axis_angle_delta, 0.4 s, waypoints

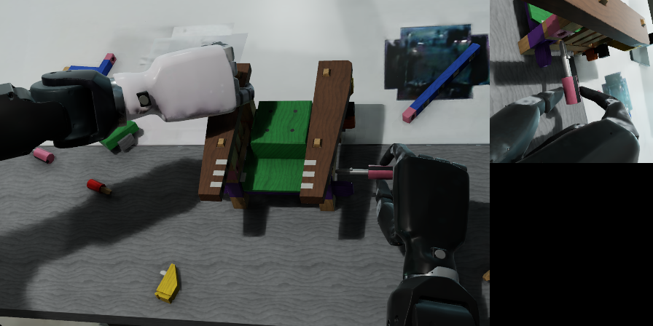R 452 -141 72, 72 41 -56, 67 -21 71, 16, tips 3 92 172, 5 133 184, -7 91 119, -28 92 121, -46 95 119. L 544 54 124, 71 -1 -71, -1 -100 1, 41, tips 14 98 165, 16 163 170, 22 103 108, 41 105 108, 58 110 105. Camera -27 -184 720, 58 25 -77, 16 -97 -19

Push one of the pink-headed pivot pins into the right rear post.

right position: 0.1 0.6 0.3; rotation: -0.63 0.60 -0.49 0.7; gripper: 0.0; thumb: 0.0 0.0 0.0; index: 0.0 0.0 0.0
left position: -0.1 -0.2 -0.1; rotation: 0.34 0.76 -0.55 0.5; gripper: 0.0; thumb: 0.0 0.0 0.0; index: 0.0 0.0 0.0
